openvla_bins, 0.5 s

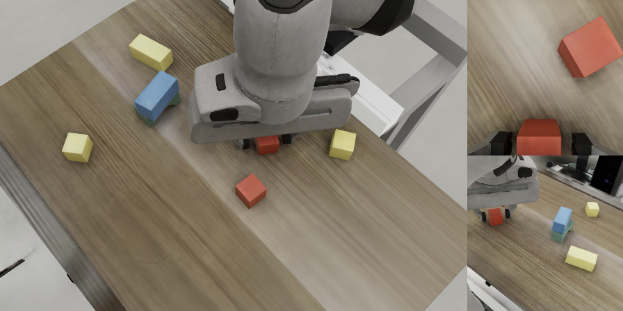R 44 -23 612, 0 45 89, -99 12 -6, 48. Camera 558, -1 -44 -90

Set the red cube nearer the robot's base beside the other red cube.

127 128 128 128 128 128 139
